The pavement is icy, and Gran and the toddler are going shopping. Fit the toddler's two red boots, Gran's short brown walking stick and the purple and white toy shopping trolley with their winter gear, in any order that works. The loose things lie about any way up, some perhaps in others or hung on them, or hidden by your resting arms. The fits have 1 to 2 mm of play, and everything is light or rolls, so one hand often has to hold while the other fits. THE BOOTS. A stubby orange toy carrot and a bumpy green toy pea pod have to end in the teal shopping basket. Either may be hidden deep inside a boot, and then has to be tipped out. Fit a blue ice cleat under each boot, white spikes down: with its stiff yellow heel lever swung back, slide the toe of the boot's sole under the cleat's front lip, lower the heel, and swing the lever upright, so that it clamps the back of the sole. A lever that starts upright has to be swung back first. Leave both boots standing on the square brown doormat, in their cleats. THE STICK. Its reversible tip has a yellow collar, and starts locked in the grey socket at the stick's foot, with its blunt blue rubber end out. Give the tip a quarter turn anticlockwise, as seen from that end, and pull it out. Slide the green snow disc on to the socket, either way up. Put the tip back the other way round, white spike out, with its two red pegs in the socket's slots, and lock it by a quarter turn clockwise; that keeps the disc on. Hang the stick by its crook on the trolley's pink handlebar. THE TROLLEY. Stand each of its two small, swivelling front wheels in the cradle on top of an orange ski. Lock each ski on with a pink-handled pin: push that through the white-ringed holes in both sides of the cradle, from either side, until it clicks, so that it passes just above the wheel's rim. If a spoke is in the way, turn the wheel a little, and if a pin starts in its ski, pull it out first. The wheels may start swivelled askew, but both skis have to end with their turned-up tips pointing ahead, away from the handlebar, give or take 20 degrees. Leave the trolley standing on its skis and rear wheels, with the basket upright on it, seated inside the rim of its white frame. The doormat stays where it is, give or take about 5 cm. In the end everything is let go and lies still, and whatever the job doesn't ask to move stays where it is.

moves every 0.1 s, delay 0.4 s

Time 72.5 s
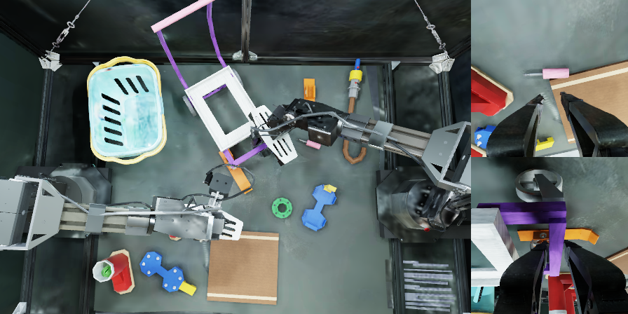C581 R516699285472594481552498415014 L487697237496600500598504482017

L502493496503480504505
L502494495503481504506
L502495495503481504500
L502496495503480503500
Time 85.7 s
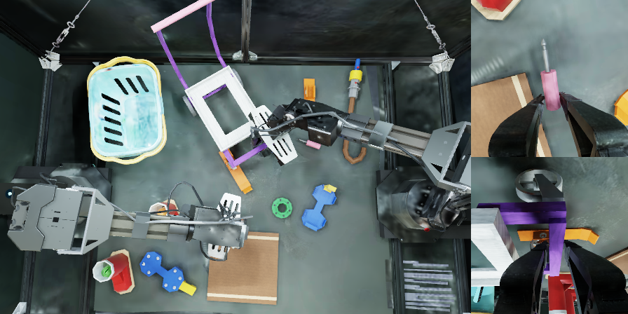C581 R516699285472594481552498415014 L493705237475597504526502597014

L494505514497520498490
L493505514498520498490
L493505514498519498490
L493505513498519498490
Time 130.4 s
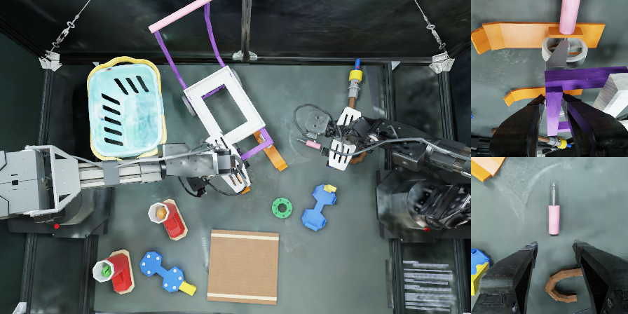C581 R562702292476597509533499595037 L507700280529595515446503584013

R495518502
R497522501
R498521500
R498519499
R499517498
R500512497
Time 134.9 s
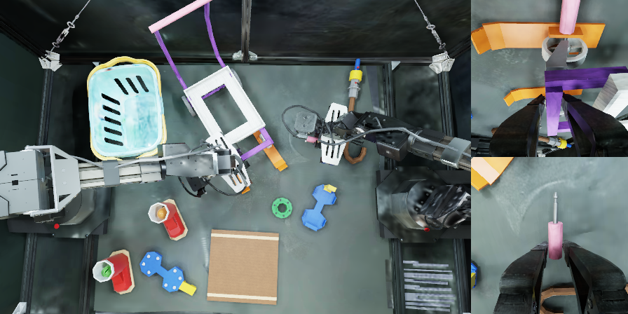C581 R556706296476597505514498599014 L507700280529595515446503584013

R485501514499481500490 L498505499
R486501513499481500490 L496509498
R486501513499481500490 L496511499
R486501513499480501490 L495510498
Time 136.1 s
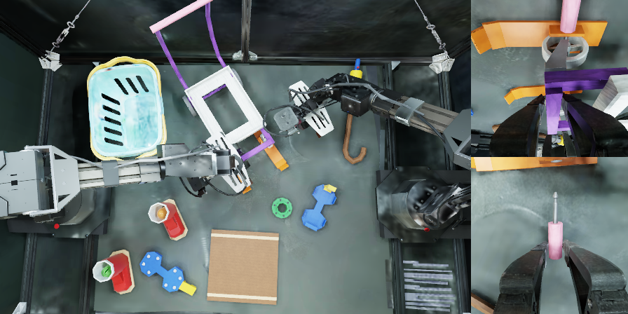C581 R543709308478597488447499585014 L508700280531594515446504584013

R490503495 L494509498
R490503493 L494509498
R490503494 L495508498
R493502494 L494509498499499503490
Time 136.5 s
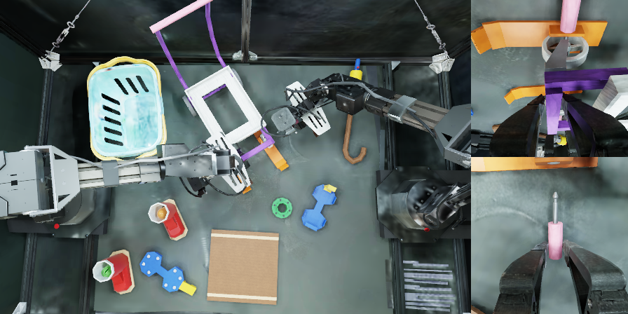C581 R542712308478597487446499584014 L508700280531594515446504584013

R495500496 L494509498
R495499496 L495509498
R496499497 L495509498
R496499497 L495509498
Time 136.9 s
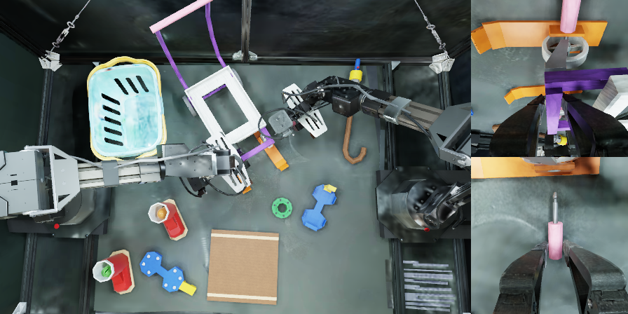C581 R540714307478597487445499584014 L508700280531594515446504584013

R496499497 L495509498
R497499498 L495509498
L495509498
L495509497
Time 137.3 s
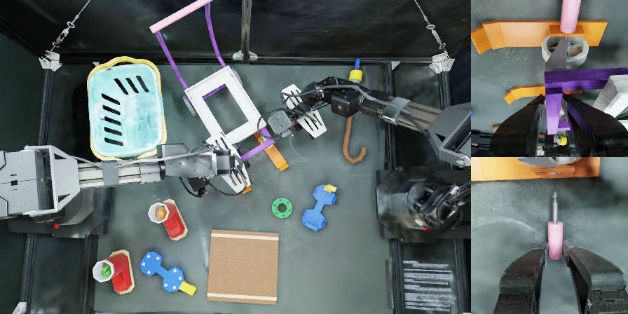C581 R540713307478597487445499584014 L508700280531594515446504584013

L495509498
L495509498
R498500499 L495509498
R496500498500499500490 L495509498
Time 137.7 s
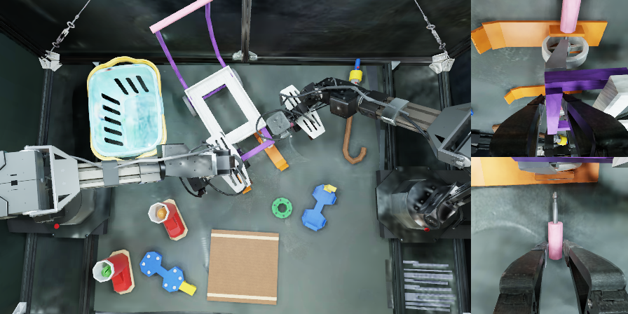C581 R539713306478597487445499584014 L508700280531594515446504584013

R495500496 L495509498
R495500496 L495509498
R497500498 L495509498
L495509498
L495509498
L495509497
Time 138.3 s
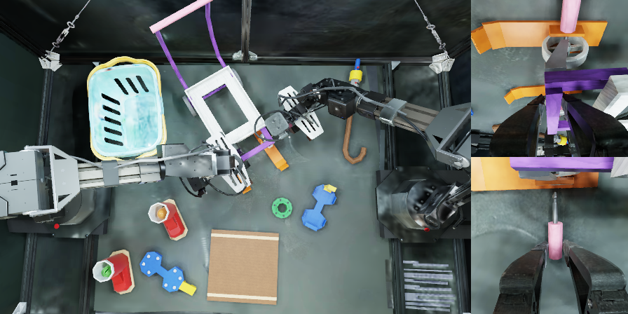C581 R537713305478597486445499583014 L508700280531594515446504584013

L495509498
L495509498
L495509498
L495509498
R499500499 L495509498
R498500498 L495509498
R497500498 L495509498
R496500497 L495509498
R497501497 L495509498
R498500499 L495509498
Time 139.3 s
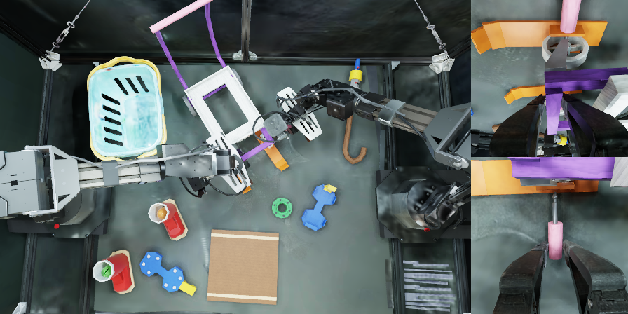C581 R537713305478597486445499583014 L508700280531594515446504584013

L495509498
L495509498
L495509498
L495509498
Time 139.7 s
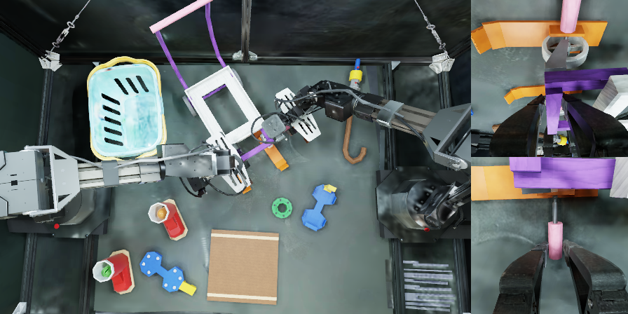C581 R536713304478597486445500583014 L508700280531594515446504584013

L495509498
L495509498
R498501498 L495509498
R496501496 L495509497
R496501496 L495509498
R494500496500499501490 L495509498
R494500496 L495509498
R495500495 L495509498
R495500496 L495509498
R493500494 L495509498
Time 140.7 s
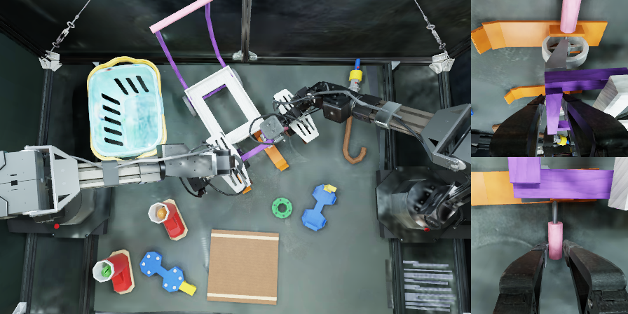C581 R534713303478597486445499583014 L508700280531594515446504584013

R494500495 L495509498
R495500495 L495509498
R495500495 L495509498
R495500496 L495509497
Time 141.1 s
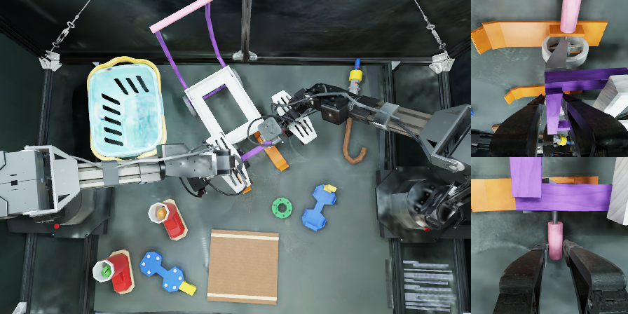C581 R533713302477596486444499583014 L508700280531594515446504584013

R495500495 L495509498
R492499495 L495509498
R493500495 L494509498
R496500496 L495509498
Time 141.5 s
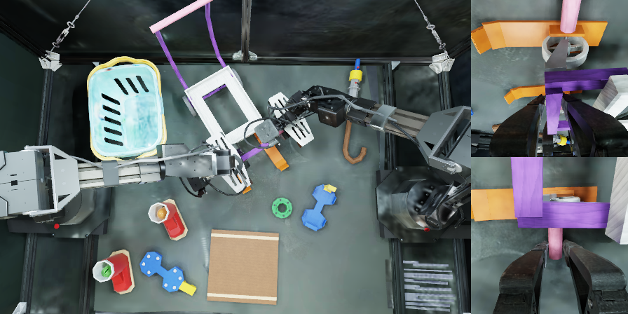C581 R531713301477596486445499583014 L508700280531594515446504584013

R497500497 L495509497
R498500497 L495509498
R498500497 L495509498
R498500497 L495509498
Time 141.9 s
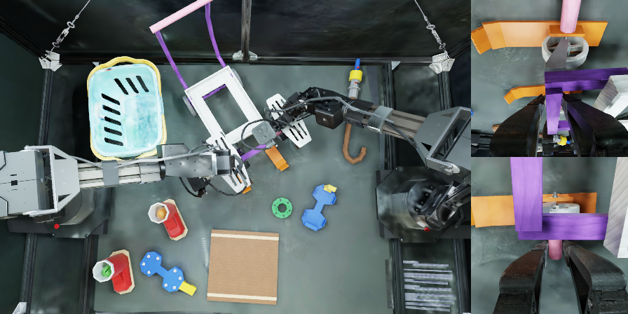C581 R530713301478597486445499583014 L508700280531594515446504584013

R498500497 L495509497
R497500497 L495509498
R498500497 L494509497
R498500497 L495509498
R498500497 L495505498498500503490
R499499498 L495501499497500504490
R500500499500499500517 L496501499497499503521
R501500500500499500517 L496503500498499503521
R502500502500500500513 L498501501499499501516
R504500506 L500496502
R505500508 L501496502
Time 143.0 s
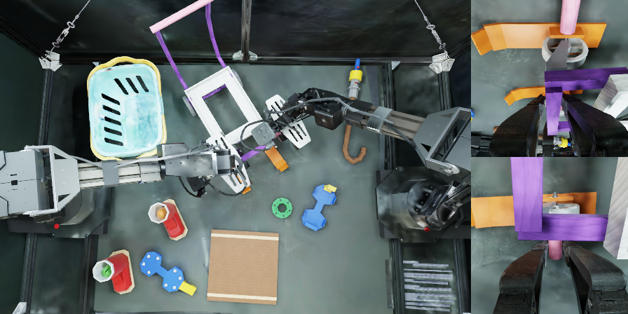C581 R529713299478596486444499583017 L507701279529595513447504584017

R505500508 L501496503
R505499508 L500496503
R516486515 L495479496500499499500
R526473520 L489461491499498499500
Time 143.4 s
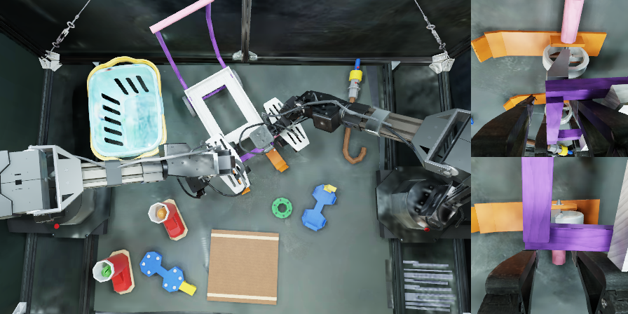C581 R528714298478596485443499582030 L507702279527596512446504584033

R521474516 L488465478495491500500
R512484507 L489478467492484501500
R504494498 L491493460491482502500
R502496497 L492500461492482502500
R502496497 L492503463492481502500
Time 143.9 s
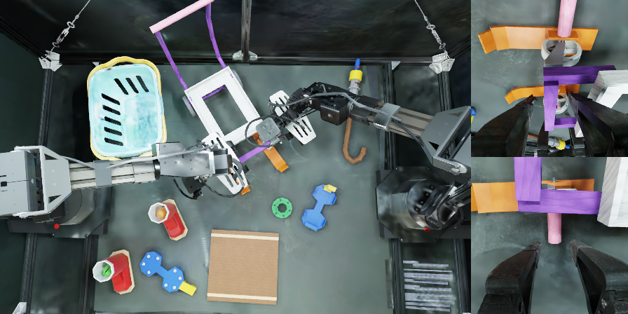C581 R534708304478596486445499583030 L504693277527596512442506581033

R501497498 L490504464492481502500
R500498499 L489504464493480502500
L488505465493480503500
L487504466494480504500
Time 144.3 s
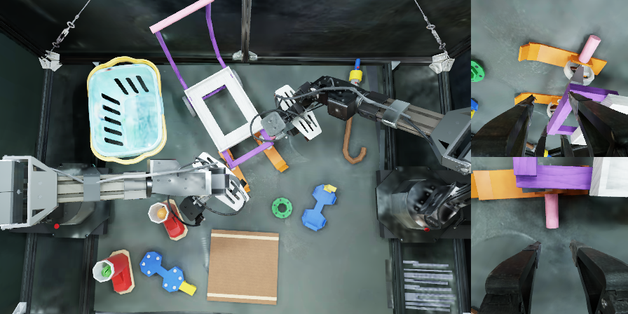C581 R535707304478596486445499583030 L501693264522597507424512563033

L486505466494480504500
L484506466495480504500
L483506467495480504500
L482506467496481505500
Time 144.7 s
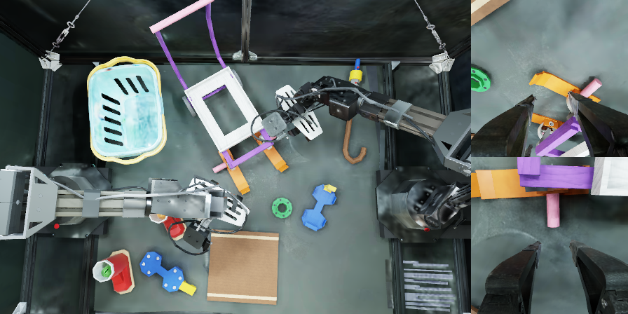C581 R535707304477596486444499583030 L497695252516599504409514540033

L482505468496480505500
L480505469497480505500
L479506469498479506500
L478506470499479506500
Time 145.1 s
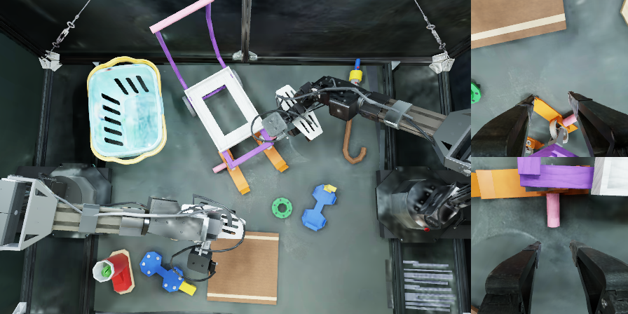C581 R535707304477596486444499583030 L491697241511599501402510514033

L478505471499480506500
L476506472500480506505
L475506473500480506505
L475506474501480506500
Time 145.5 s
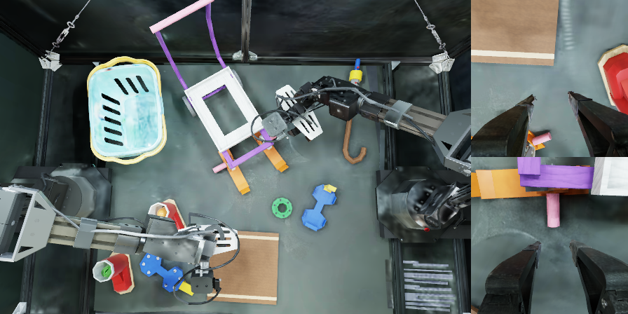C581 R535707304477596486444499583030 L485698230504600501401504487033

L475506475502479506500
L474505475503480506500
L473505476503480505500
L472506478504480506500
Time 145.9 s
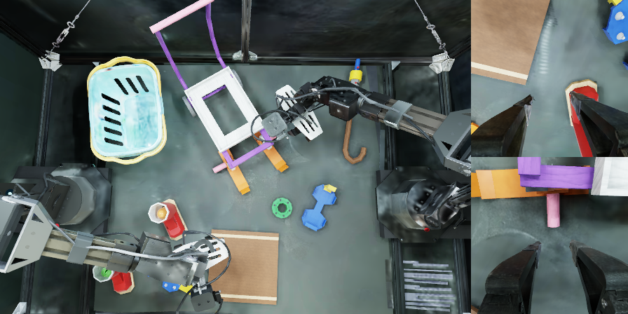C581 R535707304477596486444499583030 L476699221497600501408498461038

L472505479505480506500
L481504486503488504500
L482504489503490503500
L482505490504488503500
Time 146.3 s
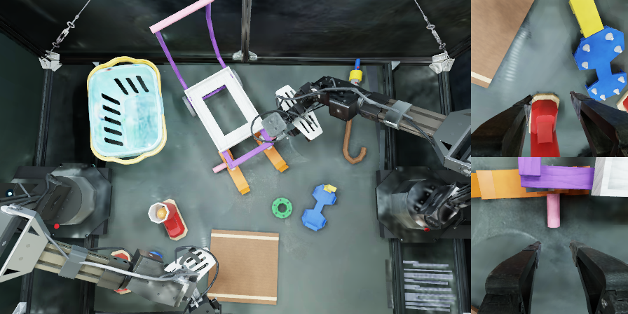C581 R535707304477596486444499583030 L468700212491600503422495438038

L482503489504488503500
L487503492503493502500
L489503495503494502500
L490503496503493502500
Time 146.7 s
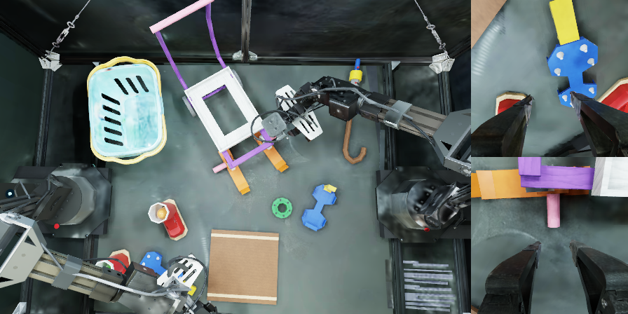C581 R535707304477596486444499583030 L461701207486599505434495425038

L489503496503494502500
L490503496502495502500
L490503496502496502500
L491503497502495502500
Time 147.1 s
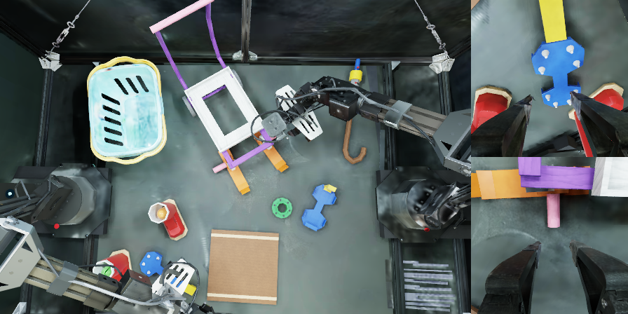C581 R535707304477596486444499583030 L457701204484598507442496419038

L492503497503495501500
L492503498503496501500
L494503499
L496503500
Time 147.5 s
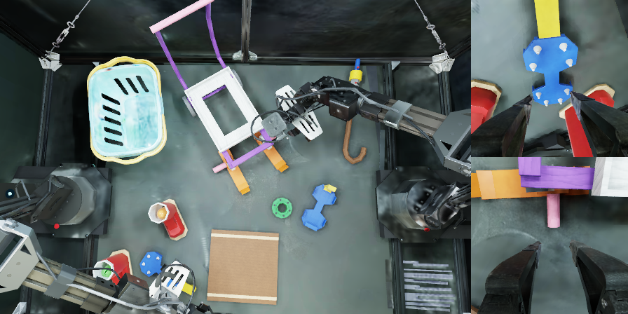C581 R535707304477596486444499583030 L455701202482598508447497415038

L498503501
L498503501
L498503501
L498503501
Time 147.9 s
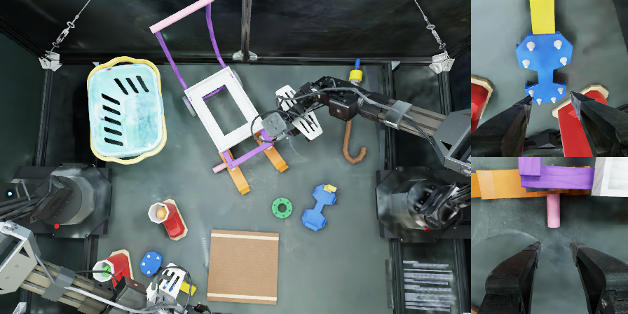C581 R535707304477596486444499583030 L453701201482598509449498414038

L498502501
hold
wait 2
L499510502501500500500
L499518504502501500500
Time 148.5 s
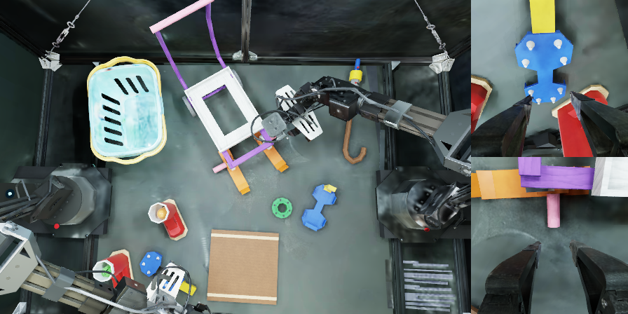C581 R535707304477596486444499583030 L453701202481598509450499413038

L499521504503501500500
L500518503
L500511501
L499509501
L499508501
L499509501
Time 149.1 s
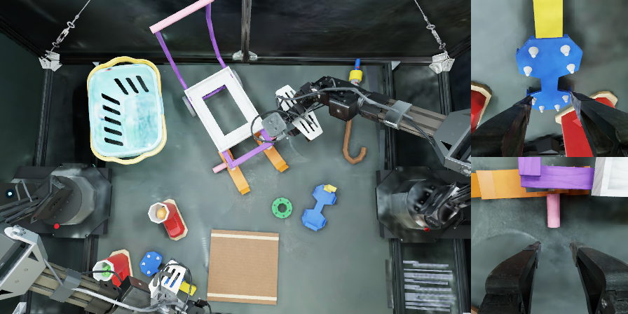C581 R535707304477596486444499583030 L452708203481597512449501414038

L499508501
L499508501
L499509501
L499506500
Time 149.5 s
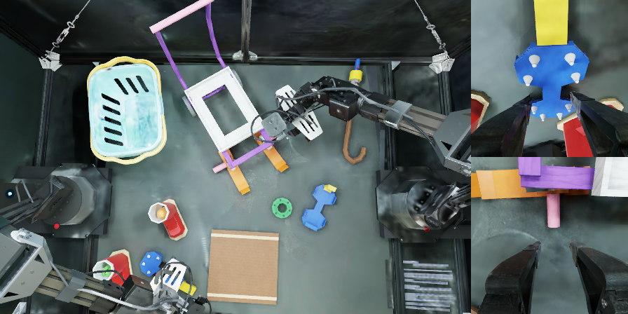C581 R535707304477596486444499583030 L452711203481597513449501414038

L499503501
hold
hold
hold
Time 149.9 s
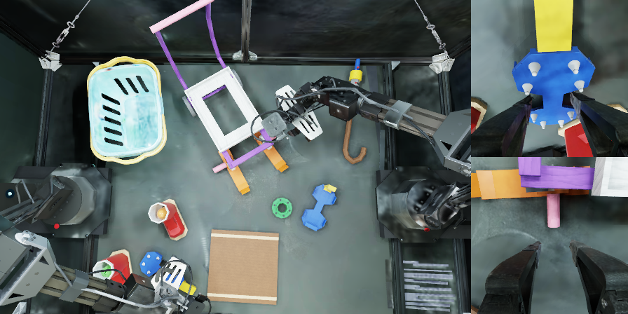C581 R535707304477596486444499583030 L451713204481597513449501414038

hold
L501500499500500499462
L501500500501500499462
L501499499501500500476
L500500500500500500483
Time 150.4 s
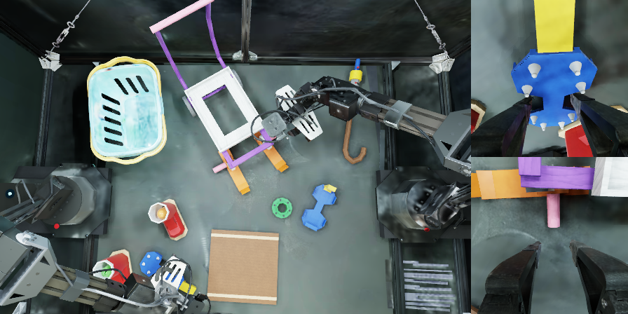C581 R535707304477596486444499583030 L451714204481597513449501414038

L500500500500500500483
L501500499500500500483
hold
hold
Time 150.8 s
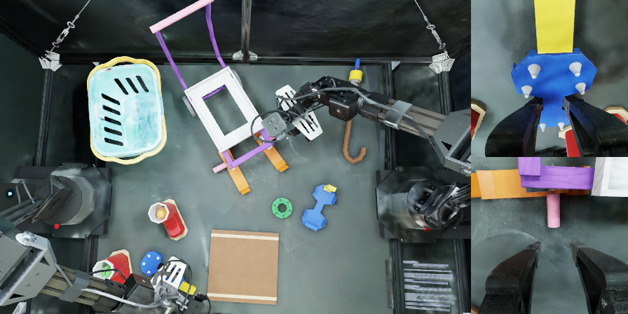C581 R535707304477596486444499583030 L451714204481597513449502414017

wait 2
R498476500 L505483502503501498490
R498453500 L510465505505502497490
R489447497501501503505 L518463508508503494490
R483454492501503506505 L524470510509503491490
R478461488501503507500 L525477511510503491490
R472469484500504509500 L526479510510502490490
R468475481499505511500 L526479510510502490490
R465478480499507512500 L526481510511502490490
